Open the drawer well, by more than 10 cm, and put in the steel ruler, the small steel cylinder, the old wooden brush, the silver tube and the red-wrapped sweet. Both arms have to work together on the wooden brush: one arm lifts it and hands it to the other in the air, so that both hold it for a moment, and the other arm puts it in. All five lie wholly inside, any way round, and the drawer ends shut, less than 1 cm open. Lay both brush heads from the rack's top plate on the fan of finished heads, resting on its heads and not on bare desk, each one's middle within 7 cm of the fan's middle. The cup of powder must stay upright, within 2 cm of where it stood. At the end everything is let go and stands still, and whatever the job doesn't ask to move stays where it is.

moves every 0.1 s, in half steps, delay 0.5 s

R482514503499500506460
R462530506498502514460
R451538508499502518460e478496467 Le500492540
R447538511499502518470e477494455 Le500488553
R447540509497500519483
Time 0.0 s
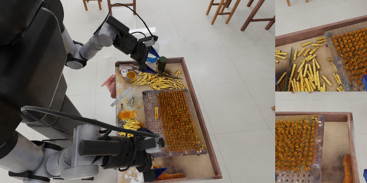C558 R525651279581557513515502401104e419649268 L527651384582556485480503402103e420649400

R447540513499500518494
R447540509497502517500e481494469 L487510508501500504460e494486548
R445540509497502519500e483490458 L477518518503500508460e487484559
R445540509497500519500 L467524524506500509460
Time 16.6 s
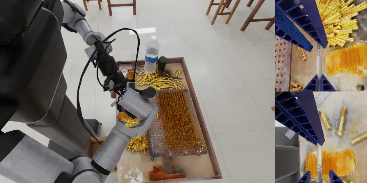C558 R487681340479585549598520506024e462623258 L487681347543563436415553495005e415624442

R498502500500500500489
hold
hold
hold
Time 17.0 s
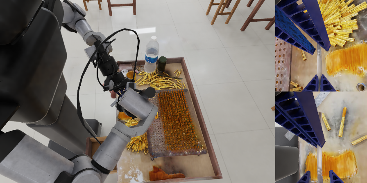C558 R487682341479585549598521506012e462623258 L487681347543563436415553495005e415624442

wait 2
L500500500500500498518
L500500500500500498518
L500500500500500500513
hold
L493490519
L486482541
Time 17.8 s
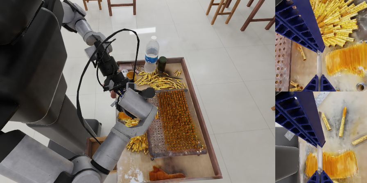C558 R487682341479585549598520506005e461624258 L487681347543563436416553495008e415624442

R498500476 L485478557503496504500
R496500452 L488478561503492506500
R489502435 L498486561504482513500
R481504434502500498497 L504496560507474521500
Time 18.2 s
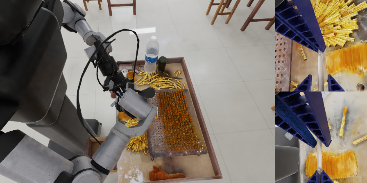C558 R486682341479585548598521506005e461624258 L487681348543563436415553495021e415623443

R473508435501500496497 L509496557509474521500
R468510440501500496497 L511498555509474521500
R461510446501498494497 L513500555509474521500
R457512448503500491497 L515498554509474521500
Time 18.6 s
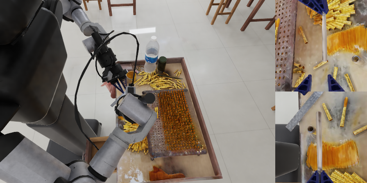C558 R486683334479585548598521506005e459623253 L484678360544566439414550492021e412613450

R455514449503500491497 L515500556509472521500
R455514447501500494497 L516502558509472521500
R455514449501500494497e430494455 L516504560511472520500
R457514448501500492497e424490458 L518506562511472520500
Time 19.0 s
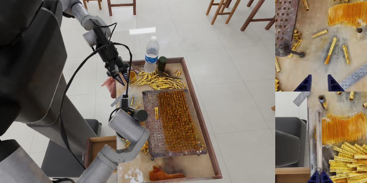C558 R479685320482585549598517506005e448623239 L486678373542579454409534475021e413609452

R455514447503500491497 L520512562509474521513
R455514447503500493497 L520516564509472521513
R455516447501500494497 L520520564509472521508
R457518448501500494497 L518522560509474521500
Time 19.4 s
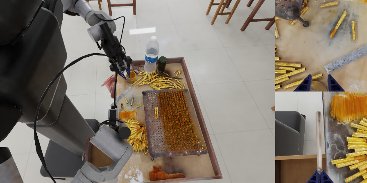C558 R470688309487586550599511506005e435621228 L488679385536588469412521458021e418607452

R460530452501500494497 L520526560509474521500
R462538453501502494497 L519530558507474521500
R468550463 L519534558507476519500
R474562468498502498497e485488494 L519536558509476517500
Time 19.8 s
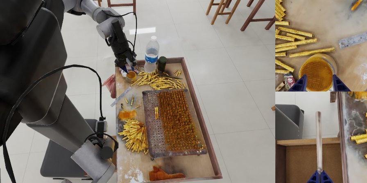C558 R461691298492585551600505507005e420616219 L491682398526595481419511443034e425607451

R483568481e502500500 L517534552507478517500
R485572484 L516530546507480515500
R493572493 L510516527504490510500
R495572495 L503506508
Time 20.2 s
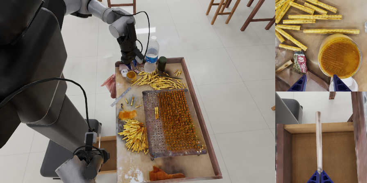C558 R454698289496585552600501507005e410611216 L495688410514599491429504429034e432609448

R497572494e573492498
R496572490e585490502
R496546487
R496540490
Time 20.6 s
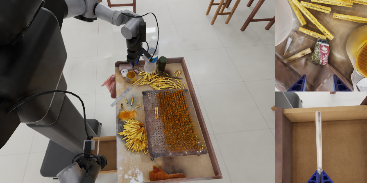C558 R451710287496585552600500507005e410612216 L497694419506600496438500421034e437612446

R499542496
R499542494e563496516
R499530492e557492513
R499524492
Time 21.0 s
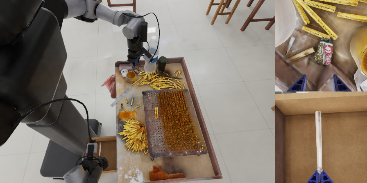C558 R450723287497585552600500506005e421612217 L497694419505600496439500421034e438612445

R499522494
R501520496e545496517
R501518496e548494519
R501516492
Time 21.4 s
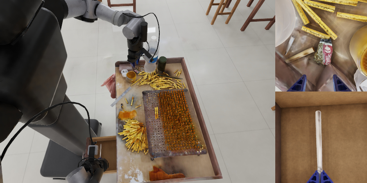C558 R450731286497585552600500506005e431613220 L497694419505600496439500421034e438612445

R501514494
R503514495
R503514495
R501508496
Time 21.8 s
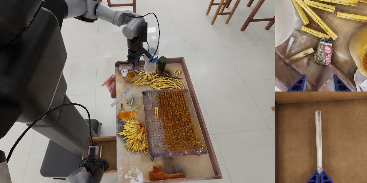C558 R450735286497585552600501506005e437613222 L497694419505600496439500421034e438612445

R504504497
R504502497502498500517
R504502497502498500517
R503502495502500500513e489502496
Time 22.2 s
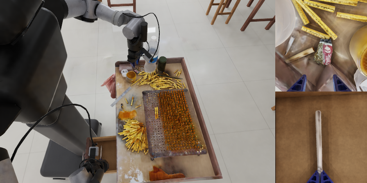C558 R449737286497586551600500506005e441613225 L497694419505600496439500421034e438612445

R504500497e489504496
R501502496
hold
hold
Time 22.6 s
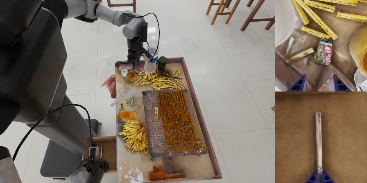C558 R449738286497586551600500506018e443613226 L497694419505600496439500421034e438612445

hold
hold
hold
R502474502500500500500 L501518496500506500494
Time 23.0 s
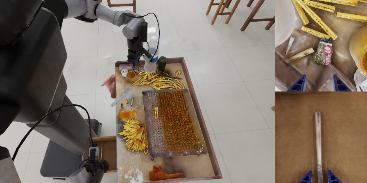C558 R449738286497586551600500506020e442613226 L497694419505600496439500421034e438612445

R505448503 L501538492500514500494
R508430509 L499540494500510500500
R504424513 L500530498
R504424513 L502526500
R504452513 L500516500
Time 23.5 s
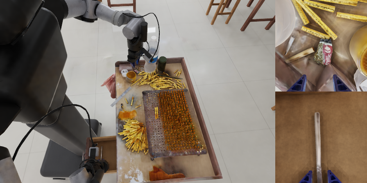C558 R450737285497586551600500506020e442612225 L497695419505600496438500422033e438612445

R504452512 L500510502
R505436507 L502508502
R508424511 L502512500
R504450512 L502508500
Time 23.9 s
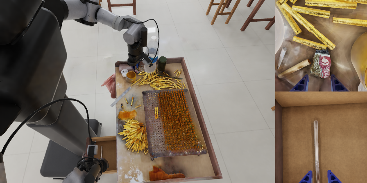C558 R451724285497586550600500506020e438604219 L498702418505600496434500425029e438615443

R507452517 L500504500
R509440521500502500500 L500502502
R514430526 L500504500
R516442538500502500512 L500506500
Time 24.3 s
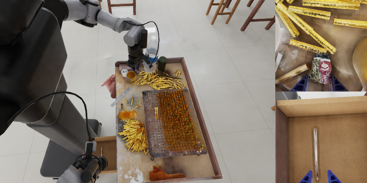C558 R452713286497586550600500506020e436597215 L498704418505600496434500425029e438617442

R522452551498504500512 L500506500
R524466563498504498508 L500504502500500500472
R525478567498506498500 L500504500500500500472
R525486569498506500500 L498504500500500500479
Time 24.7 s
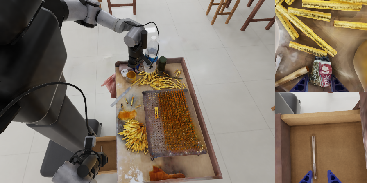C558 R453702289498586550600500505020e436591214 L498705418505600496434500425029e438617442

R527488569496506501500 L498504500500500500479
R529492566496506499500 L496480499500500500479
R531494564496506499500e538552545 L494456499
R525496557496506499500e531546544 L493436495
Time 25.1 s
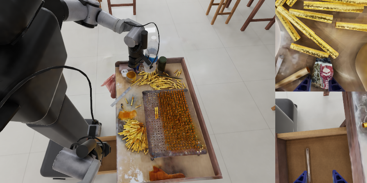C558 R458694298500588548600500500032e440591216 L498705418505600496434500425022e438617441

R522494551498508500500 L490432489
R517496540498506500500 L490440487
R522496549498506498500 L492444487
R526496559496506501500 L490444485
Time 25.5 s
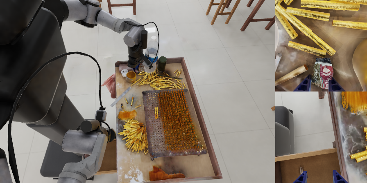C558 R464692313502590544600500495032e450601225 L497702418504600496433500425022e438616443

R531494566496506501500 L497464492
R530494562496508499500 L502488498
R518496536498506498500
R515496530498504500500
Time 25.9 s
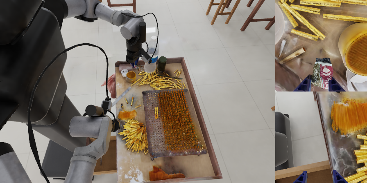C558 R468692322504590543600500491032e456608233 L495690416505600496434500425022e437611446

R518498534496506501500
R517496540e513516544
R512498522498502500500e506512527
R509498519
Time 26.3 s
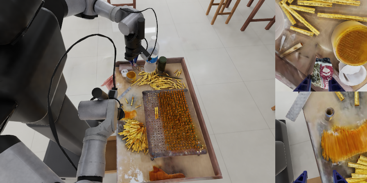C558 R473690335506591540599500486032e463612246 L495685414505600496433500425022e437609447

R507498519498504500500
R507498519
R507498515
R506498511
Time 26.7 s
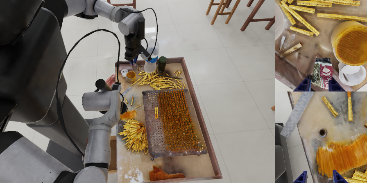C558 R476690340507592538599500483032e466614253 L495685414505600496433500425022e437609447

R506498511498502500500
R506498511
R504498513
R501500508
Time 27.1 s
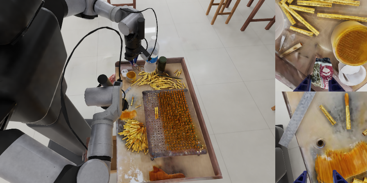C558 R477690344507593537598500481032e467615256 L495685414505600496433500425022e437609447

hold
hold
hold
R499514508
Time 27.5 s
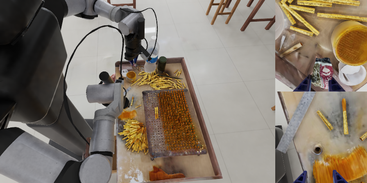C558 R478690346508593536598499481032e468615259 L495685414505600496433500425022e437609447

R498530514
R499542516
R501546518
R501542516
R502536510
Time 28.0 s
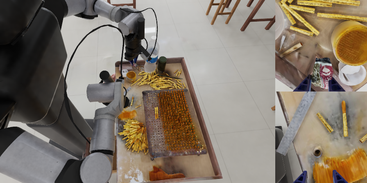C558 R479690347508593536598499480032e468616260 L495685414505600496433500425022e437609447

R501520504
R500508500
R498502502500500500474
R498502500500500500474
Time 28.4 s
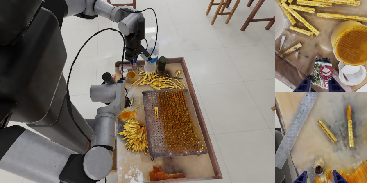C558 R479699351508593536598500480032e467619264 L495685414505600496433500425022e437609447

R498500500500500500486
R500500500500500500495
R497482492500500500495
R495464485500500500495
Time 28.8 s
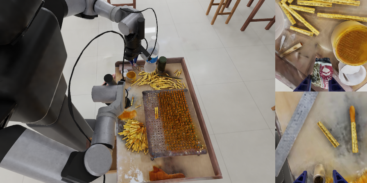C558 R479701352508593536598500480021e466621266 L495685414505600496433500425022e437609447

R493440481
R488426478
R489432482e502484473
R492444485e499490480
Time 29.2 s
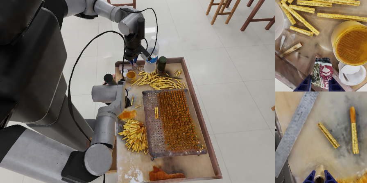C558 R479701351507593535598500480012e467620265 L495685414505600496433500425022e437609447

R493470493
R498488500
hold
hold
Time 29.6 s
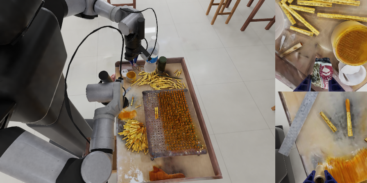C558 R477690346508593535598500480012e468616261 L495685414505600496433500425022e437609447

hold
hold
hold
hold
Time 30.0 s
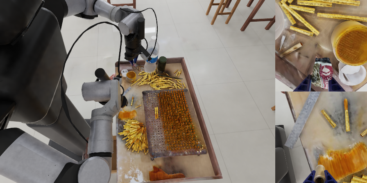C558 R476685345508593536598500480012e467615258 L495685414505600496433500425022e437609447

hold
R492502477
R484504452
R480506436500498500490
R476506437500496500490
R477506435500496500490
R475506435
R475506433500496500490 L494496477495508497490
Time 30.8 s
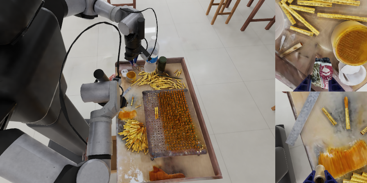C558 R475685340508593536598499480012e466614253 L495685414505600496433500425022e437609447

R475506433 L487492456493516493490
R477506433500496502490e450482439 L480488440491522491490
R475506433e446480442 L480488436489524492490
R477504435 L479488434489524492490
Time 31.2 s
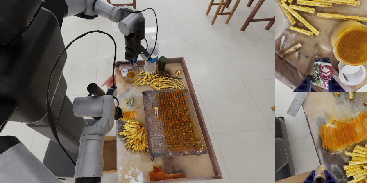C558 R471685328507593536598499482012e461612242 L495685414505600496433500425022e437609447

R477504435500498500490 L479488433489522492490
R477506435 L479488431489524492490
R475506433500496500490 L479490433489524492490
R475512435 L477490433489524492490
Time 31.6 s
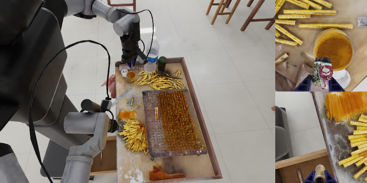C558 R467687315506593536599500485012e452607229 L492683405509599490425500433022e435609448

R475520435 L475490431489524492490
R478536441498498502490 L475492431489522492490
R485548444 L475496433489520492490
R491558457 L475498433491520493490
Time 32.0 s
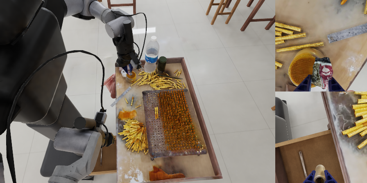C558 R462687299506593537599499487012e440598218 L487680390513597479415500448022e433611447

R492564465 L473500433491520495490
R494570477 L473502431489518496490
R497572480 L473506433489516496490
R497572484e487548510 L473508433491516497490
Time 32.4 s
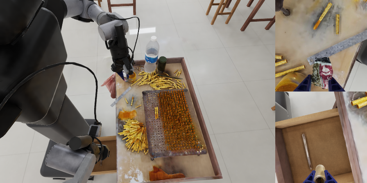C558 R458692289505593537599499489012e433592213 L483679379515595471408502460022e433613446

R497574484e488548512 L471510434491514497490
R499572484 L471514436491512497490
R501572484 L469516436492512499490
R499572484 L469520436494510501490
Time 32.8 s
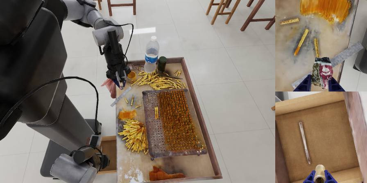C558 R457707284505593537599499489012e430598214 L478679364514591462404503473022e433619442

R497572484 L472522438494508501490
R496562487 L470524440494506501490
R496550490 L470526442494506501490
R499526494 L468526440494508503490
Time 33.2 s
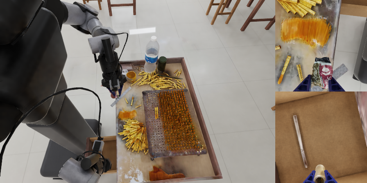C558 R458719282505593537599499489012e429606216 L473681352512589456402504480022e434625437

R497510494 L468526440494508503490
R497502494500500500519 L470524440494506501490e487532458
R497502496500500500519 L470526442494506501490e485530458
R497480494500500500515 L468530442494508503490
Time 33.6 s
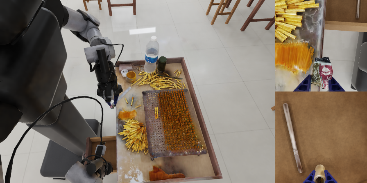C558 R458732280505593537599500489012e430613220 L468686340510587452401504485022e434633430

R497458496 L471532444494508503490
R502438500 L476532451496506501490
R502428502 L481534458
R504434501500502498500 L484530466498502502490
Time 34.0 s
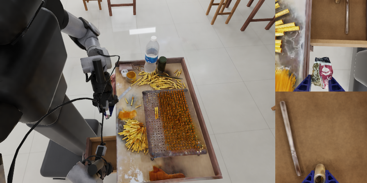C558 R458734280505593537599500488021e430614220 L462691328508585448401502489022e433639422

R509436494502508500500e485458480 L487532470498504502490
R516434485504514499500 L489536471
R521438478502516498500 L489534471498502500490
R521442478502520498500 L491538471
